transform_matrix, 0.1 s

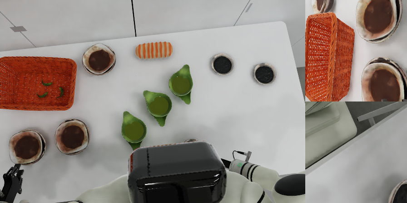R 96 -169 44, 31 53 -79, 39 68 61, 5. L 115 445 116, 73 0 -68, -68 -1 -73, 22. Camera 98 12 1032, 21 -2 -98, -10 -99 0
right matrix: -0.867 0.393 0.306 0.096 0.498 0.684 0.532 -0.169 0.000 0.614 -0.789 0.044; gripper: 0.005
left matrix: 0.009 -0.682 0.732 0.115 -1.000 -0.011 0.003 0.445 0.006 -0.732 -0.682 0.116; gripper: 0.022

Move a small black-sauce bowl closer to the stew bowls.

right matrix: -0.868 0.393 0.304 0.095 0.497 0.683 0.535 -0.167 0.003 0.616 -0.788 0.028; gripper: 0.000
left matrix: 0.009 -0.680 0.733 0.115 -1.000 -0.011 0.003 0.445 0.006 -0.733 -0.680 0.116
